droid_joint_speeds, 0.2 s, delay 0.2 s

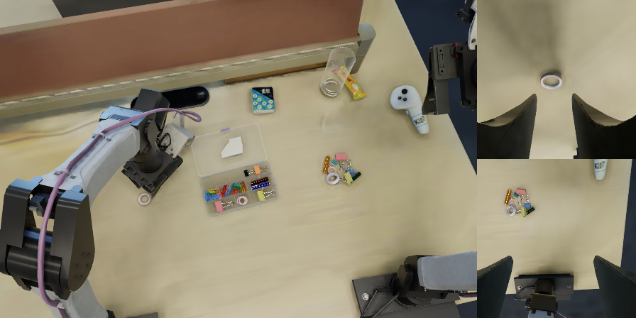R joints -12 86 110 -88 -4 -9, 272 -359 317, 44 -1 -90, -3 -100 0, 87. L joints -22 111 77 -56 1 25, 301 203 48, -1 -1 -100, -73 -68 2, 37. Camera 3 43 868, 38 -6 -92, -16 -99 0

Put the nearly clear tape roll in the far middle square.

[0.00, 0.00, 0.00, 0.00, 0.00, 0.00, 0.00, 0.02, 0.06, -0.05, 0.09, 0.00, -0.07, 0.56]
